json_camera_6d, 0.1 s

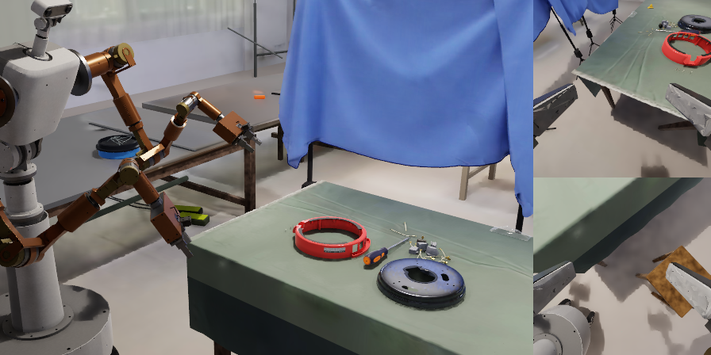R -221 193 1769, 50 78 37, 16 33 -93, 84. L -44 -118 2327, 78 62 0, -28 35 -90, 84. Base. Head 0 33. Camera 884, 0 -94 -34
{"right": {"position": [-0.221, 0.193, 1.769], "rotation": [0.850, -0.525, -0.044, 0.157, 0.333, -0.930], "gripper": 0.084}, "left": {"position": [-0.044, -0.118, 2.327], "rotation": [0.559, -0.701, -0.442, -0.276, 0.346, -0.897], "gripper": 0.084}, "base": [0.000, 0.000, 0.000], "head": [0.000, 0.570]}

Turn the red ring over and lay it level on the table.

{"right": {"position": [-0.221, 0.193, 1.769], "rotation": [0.849, -0.526, -0.044, 0.158, 0.332, -0.930], "gripper": 0.083}, "left": {"position": [-0.045, -0.118, 2.327], "rotation": [0.559, -0.702, -0.440, -0.274, 0.344, -0.898], "gripper": 0.084}, "base": [0.007, -0.007, 0.013], "head": [0.000, 0.569]}
